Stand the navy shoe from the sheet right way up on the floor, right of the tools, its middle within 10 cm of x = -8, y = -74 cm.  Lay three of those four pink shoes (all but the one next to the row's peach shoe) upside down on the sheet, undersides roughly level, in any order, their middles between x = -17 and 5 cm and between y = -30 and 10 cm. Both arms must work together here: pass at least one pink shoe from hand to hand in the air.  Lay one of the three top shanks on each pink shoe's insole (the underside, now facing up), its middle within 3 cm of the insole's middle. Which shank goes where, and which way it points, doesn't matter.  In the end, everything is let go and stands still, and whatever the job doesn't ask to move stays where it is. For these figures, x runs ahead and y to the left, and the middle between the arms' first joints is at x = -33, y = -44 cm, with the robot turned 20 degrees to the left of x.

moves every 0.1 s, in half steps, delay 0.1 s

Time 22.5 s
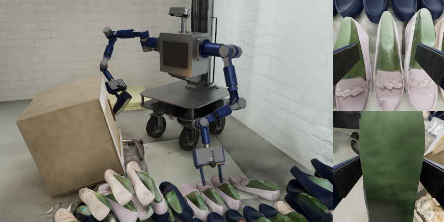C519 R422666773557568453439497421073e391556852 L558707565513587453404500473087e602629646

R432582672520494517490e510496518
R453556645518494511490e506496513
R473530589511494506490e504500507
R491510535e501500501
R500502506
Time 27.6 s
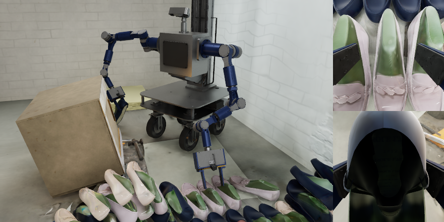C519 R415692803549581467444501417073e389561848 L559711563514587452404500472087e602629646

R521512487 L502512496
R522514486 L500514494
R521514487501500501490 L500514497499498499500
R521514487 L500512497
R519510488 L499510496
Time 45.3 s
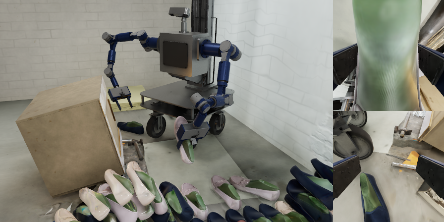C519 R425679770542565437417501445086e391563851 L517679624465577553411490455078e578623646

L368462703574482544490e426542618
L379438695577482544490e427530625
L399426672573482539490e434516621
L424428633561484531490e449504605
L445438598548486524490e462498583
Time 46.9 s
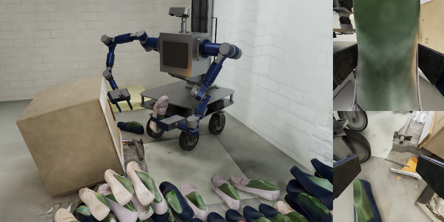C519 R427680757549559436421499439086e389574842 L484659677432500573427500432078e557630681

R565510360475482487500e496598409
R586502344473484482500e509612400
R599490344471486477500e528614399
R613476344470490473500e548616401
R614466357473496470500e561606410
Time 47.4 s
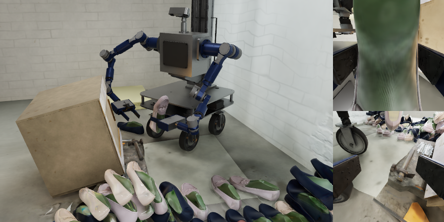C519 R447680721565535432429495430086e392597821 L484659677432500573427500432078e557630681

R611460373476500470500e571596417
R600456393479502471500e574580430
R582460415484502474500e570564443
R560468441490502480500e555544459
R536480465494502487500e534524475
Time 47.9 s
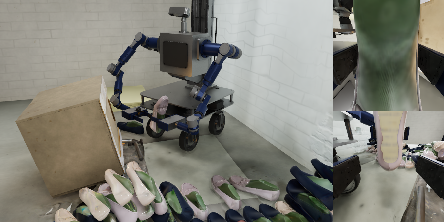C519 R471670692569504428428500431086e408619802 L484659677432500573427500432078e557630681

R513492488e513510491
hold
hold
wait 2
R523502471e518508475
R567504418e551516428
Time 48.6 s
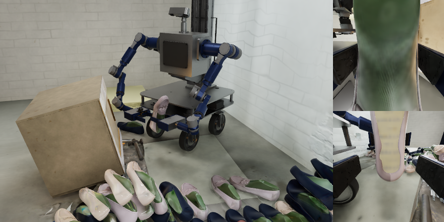C519 R476669687569501427427501431086e413622797 L484659677432500573427500432078e557630681

R580498412e558514418
R545492454e532504458
R512498489
hold
hold
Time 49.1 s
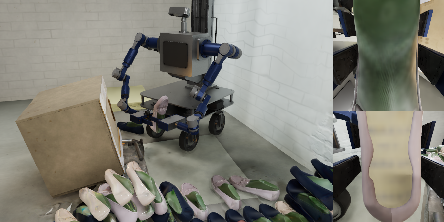C519 R486669676569500427427501431086e421624788 L484659677432500573427500432078e557630681

hold
R500500500500500500460
R500500500500500500460
R500500500500500500460
R500500500500500500460
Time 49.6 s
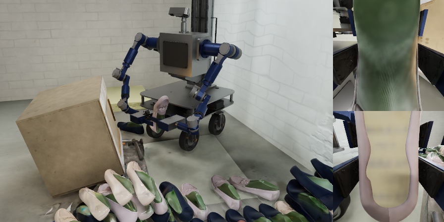C519 R486669675569500427427501431070e421624787 L484659677432500573427501432078e557630681

R500500500500500500460
hold
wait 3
L500500500500500500514
L500500500500500500508
L500498500500500500505
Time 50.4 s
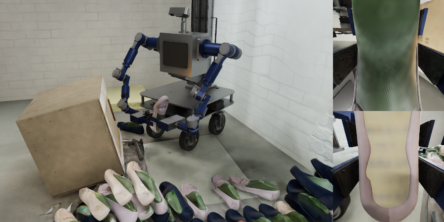C519 R486670676569501427427501431070e421624787 L484659677432500573427501432084e558630681

R501496499
hold
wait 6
L528504472e515504475
L579504415e544506423
L590500397e550502409
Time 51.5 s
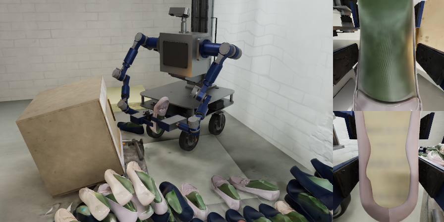C519 R486670676569502427427501431070e421624788 L489659673432499574426501432087e559630679

L545498443e525498450
L511500488
hold
hold
hold
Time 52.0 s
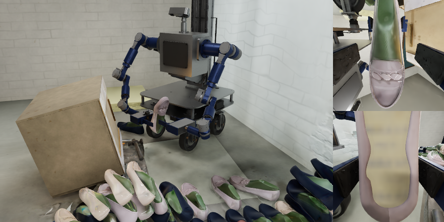C519 R486670676569502427427501431070e421624788 L497659662432500573427500432087e565630667

hold
L502504496499500499500e502500496
L505518488495500491500e509500489
L511536474488500484500e518502481
L519552459480500475500e526502472
L526566445476500468500e533500465
L536580430471500462500e542498454
L548590413464500457500e548496449
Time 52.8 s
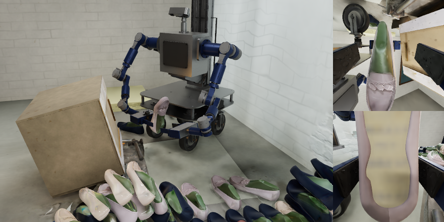C519 R486670676569502427427501431070e421624788 L501671652435526571427504432087e571630661

L560592400460500455500e552492447
L574590385456498454500e557488446
L587586370449498452500e562484447
L596576362446502455500e564478445
L605566354444504456500e567470443
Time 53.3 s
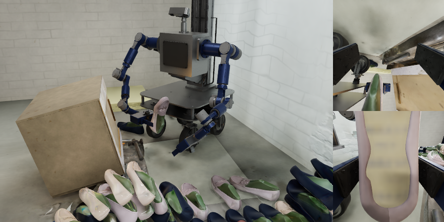C519 R486670676569502427427501431070e421624788 L520695622457576549430506429087e585627647

L604550352444506459500e565466447
L608534351443510460500e566460448
L605520362445512466500e565458455
L602512371448518469500e564454458
L595506387453522472500e559450461
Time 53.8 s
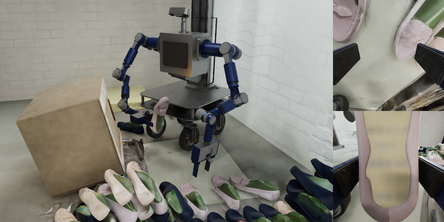C519 R486670676569502427427501431070e421624788 L547706584491600503425495435087e602617633

L586498404459522475500e554448465
L581498422464524478500e551448470
L573500440471526480500e545450475
L569502457478524482500e539452478
L565502471484524485500e538454482
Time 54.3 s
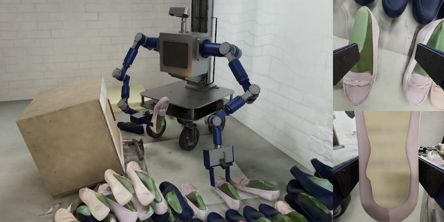C519 R486670676569502427427501431070e421624788 L570707562509594468410494457087e616603625

L560504483489522488500e535460488
L553506493493518490500e527466492
L544506498495514491500e520472493
L533504500496510493500e514478495
L518502500497506497500e507488496
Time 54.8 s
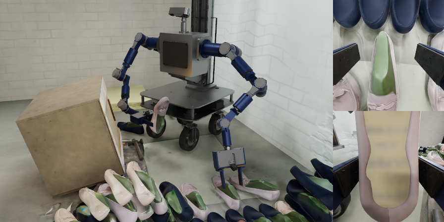C519 R486670676569502427427501431070e421624788 L583708560512591460404500472087e623595622

L507502499e504496499
hold
hold
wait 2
R499496496e499498499
R501490483501504499490e499496493
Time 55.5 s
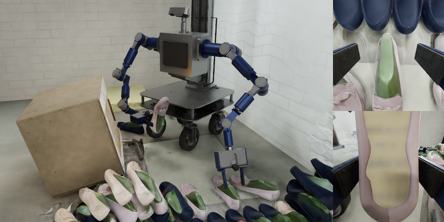C519 R486670676569502427427501431071e421624787 L584708559511591459404500473087e624594622

R503480465503508497490e498490483
R507472451504510496490e497484473
R509466438507512496490e498478464
R512466433510514496490e498472456
R515468430514514495490e498468450
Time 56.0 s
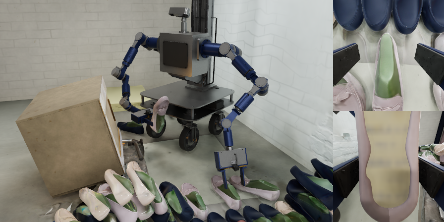C519 R487664664562504421421506439070e420620781 L584708559511591459404500473087e624594622

R520474433519514497490e500462446
R524484440523514498490e500456443
R526500455527512500490e501452445
R527512465531510504490e504446445
R528526480536508508490e506442444
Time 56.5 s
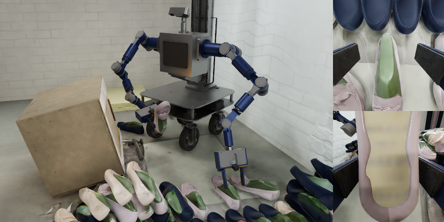C519 R493662648550523416414520454070e420607766 L584708559511591459404500473087e624594622

R523540498540508512490e507438445
R513552515541508519490e510436451
R504558534543508521490e512436454
R492560548543506523490e514436458
R477560558540506526490e516440464
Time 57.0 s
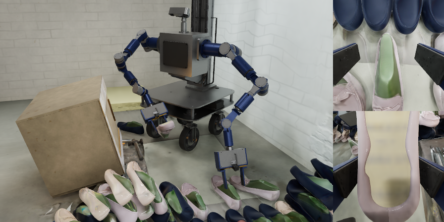C519 R495674652538557428408522469070e422592754 L584708559511591459404500473087e624594622

R465556566538506527490e517442468
R454548568535504530490e517444471
R448540568533506527490e517450477
R452528560527506524490e515458481
R456518550522504521490e514464485
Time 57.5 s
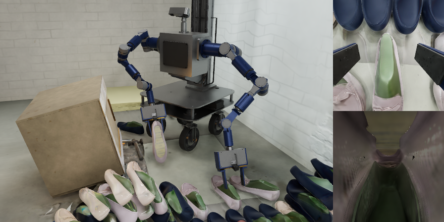C519 R484686670517585450402507479069e426578746 L584708559511591459404500473087e624594622

R464512538516502515490e510474491
R478506520511502509490e506486495
R490502507e503496497
hold
hold
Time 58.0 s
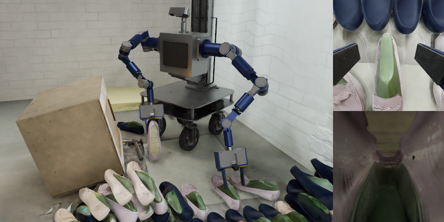C519 R479688677508591460402501481069e428574744 L584708559511591459404500473087e624594622

R496500498
R496500498
hold
R499500493497500500490e499502501
R504498472489500499490e501512501
R510494445479500497490e503524503
R512490430473500494490e504532504
R514488426472500493490e507536505
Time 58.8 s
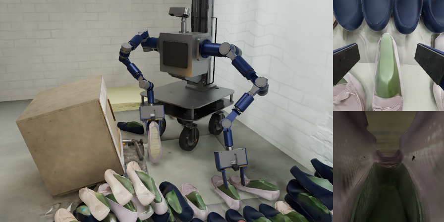C519 R481687667510585448402500481069e429578744 L584708559511591459404500473087e624594622

R513488431473500494490e508536506
R513488443475500496490e510534505
R509492457482498498490e507528505
R507496475490498498490e506518503
R503498492e501506501
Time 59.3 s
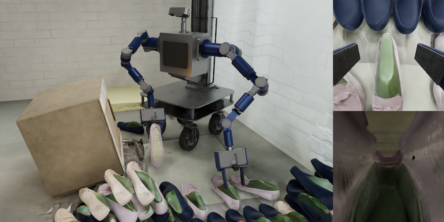C519 R483685654513573433402500481069e431585746 L584708559511591459404500473087e624594622

hold
hold
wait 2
R497506508 L500504500503500500500
R496514520503500500490 L501508499
R496516525 L504508499503498500500
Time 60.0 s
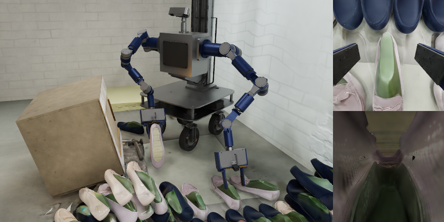C519 R483685654513573433402501481069e430586746 L584709560511591460404500473087e624594622

R495516524504500502490 L503510500e505528517
R495516524 L500510500504500502500e507534520
R495516524504500502490 L504514504
R495516524 L503510500504498502500
R495512518504500502490 L501508499
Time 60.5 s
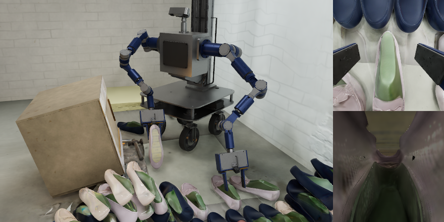C519 R482690661512575435402500481069e428587748 L585711559511592463404500472087e624599624

R498512518507500502490 L500510500
R495514521507500502490 L500510500503498500500e497516508
R495516524507500502490 L503510500e497518508
R495516524507500502490 L503512500504498502500
R495516524508500500490 L501512499
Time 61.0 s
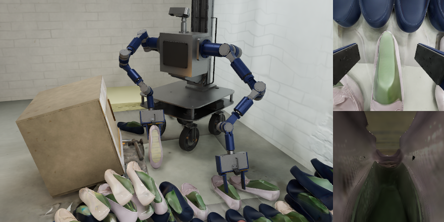C519 R481692665512578439402500481069e427587748 L585713558511593465404500471087e622601625

R494516527510500502490 L500510500
R496514522507500502490 L500510500501500501500
R496516522510502502490 L501510499
R493524534515502502490 L500514500
R500500500500500500490 L500500500
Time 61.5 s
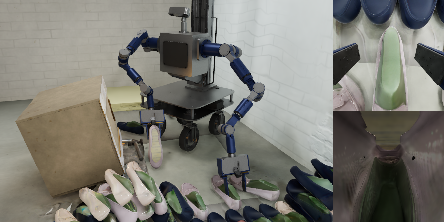C519 R480694669511582443402499480069e427586748 L586717559511594467404500471087e621603626

R500500500500500500490 L500500500
R497504503
R499496496
hold
hold
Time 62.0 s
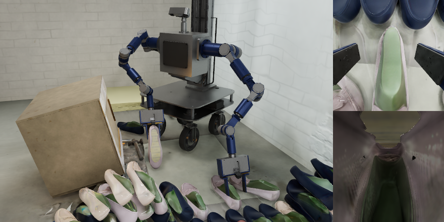C519 R480694670511583445402499480068e427585747 L586717559510594467405500470087e621603626

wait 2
R500504508508500500490 L500506500
R498508515515502502490 L500512500
R498506518518502502490 L500516500
R498506518515502502490 L499514501
R499508517514502501490 L499512501
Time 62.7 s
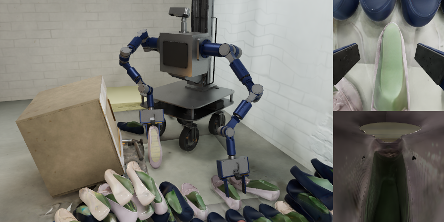C519 R479695673509588453402499480068e429583746 L586720559510594467404500470087e620605626

R496508517514500504490 L500510500
R496510517514502504490 L500510500
R498510518514502501490 L499512499
R498508515514500501490 L499510499
R498510515511500501490 L499508501
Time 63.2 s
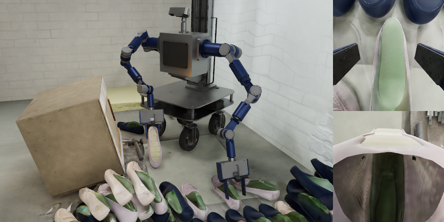C519 R478697676507593464402500481068e431583745 L586723559510594467404500470087e618607627

R499512517510502502490 L500508500
R496512517510500502490 L500508500
R498512515510500502490 L500508500
R500500500500500500490 L500500500
R500500500500500500490 L500500500
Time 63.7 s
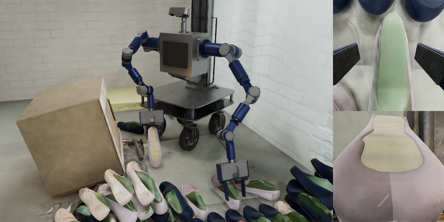C519 R478699681505596473402500482068e433585745 L586725559510594467404500470087e616608628

R500504506
hold
hold
hold
R498504510503500500490 L500502500
R498508515 L500504500
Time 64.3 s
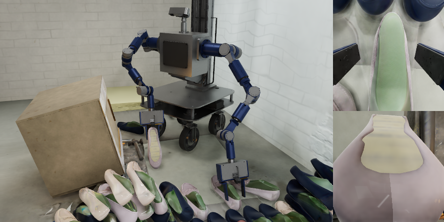C519 R478700681505596473402500481068e433585745 L586725559510594467404500471087e616608628

R496508517504500502490 L500504500
R496508517507500502490 L500504500
R498508518506500500490 L500504500
R496508520506500500490 L500506500
R497506511
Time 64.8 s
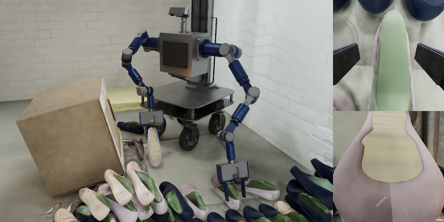C519 R477701685505597477402500481068e432586745 L586726559510594467404500470087e616609628

R498508510 L497502500
R498510513504500502490 L499504499
R496512514 L500504500
R498514515504500502490 L500504500
R498514515 L500504500
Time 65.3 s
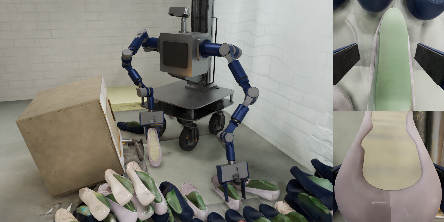C519 R477704688504598481402500482068e432587746 L586727559510594467404500470087e615609628

R498512515506500500490 L500504500
R498508510
R498508507 L499504499
R498512510503500500490 L499504499
R498514513 L499504501
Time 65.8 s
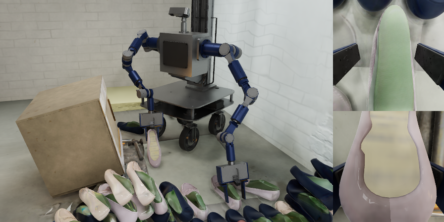C519 R476707691503599484402500481068e433589746 L586728559510594467404500470087e614610628

R498516513503500500490 L500506500
R497516511504500502490 L500506500
R497516511 L500504500
R498516510503502500490 L500504500
R498518507503500500490 L500504500
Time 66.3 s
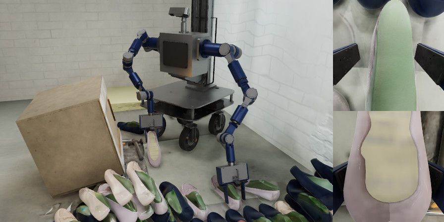C519 R476711695503599487402500481068e434592747 L586729559510594467404500470087e613611629

R498518504504500502490 L497506500
R500516503 L499506499
R501516504
R501514504503500500490 L500502500
R500512503 L500504500
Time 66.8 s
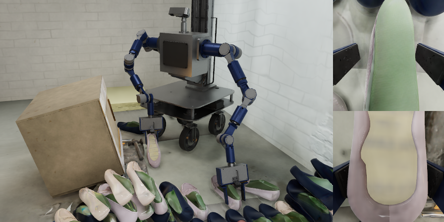C519 R475716696502599490402500481068e436595747 L586730559510594467404500470087e612611629

R500510500
R501510499 L500502500
R501510499 L500502500
R500508497 L500502500
R500508497503500500490 L500504500
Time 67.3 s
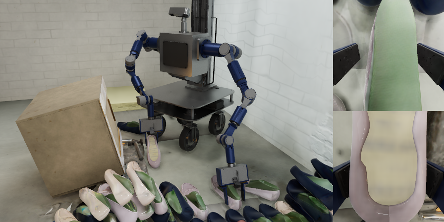C519 R475718696502600491402500481068e438597748 L586730559510594467404500470087e612612629

R503508497
R503508497 L499502501
R501510499 L499502501
R500510497 L500504500
R502508496
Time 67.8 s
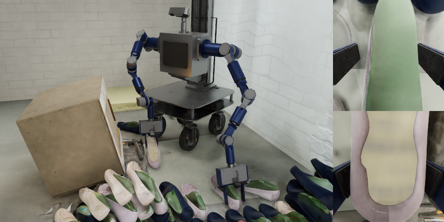C519 R475721696501600492402500481068e441599748 L586731559510594467404500471087e611612629

R501508499 L500502500
R501508499 L500504500
R501506499
hold
hold
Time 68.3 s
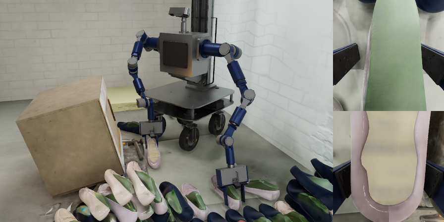C519 R475723696501600492402500481068e443600748 L586732559510594467404500470087e611612629

hold
hold
R501500499500500500519 L500500500500500500460
R500500500500500500519 L500500500500500500460
R500498500500500500511 L501500501500500500460
L500500500500500500460
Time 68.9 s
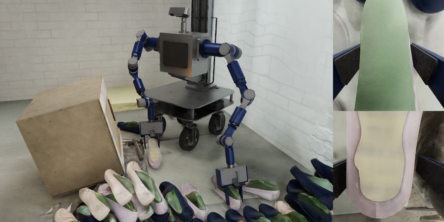C519 R476722695502600491402500481086e443600748 L585732559510594467404499471067e610612629

L500500500500500500460
hold
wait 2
R500488500
R500476500
R499472499
